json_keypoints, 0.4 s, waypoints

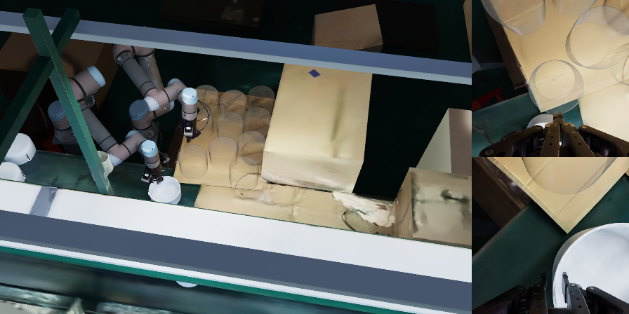R 385 349 62, -1 0 -100, 82 57 0, 24. L 280 535 285, 15 -9 -99, 50 87 0, 0. Camera 1832 776 2299, -58 0 -81, 1 100 0
{"right": {"points": [386.0, 349.5, 182.3, 367.3, 336.7, 62.4, 403.6, 362.0, 62.2]}, "left": {"points": [262.6, 545.6, 403.4, 285.0, 544.0, 285.1, 275.0, 526.7, 285.1]}}

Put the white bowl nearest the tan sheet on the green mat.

{"right": {"points": [385.1, 348.6, 180.3, 376.5, 342.9, 60.3, 392.9, 354.4, 60.3]}, "left": {"points": [262.6, 545.7, 403.5, 285.0, 544.1, 285.2, 275.0, 526.7, 285.2]}}
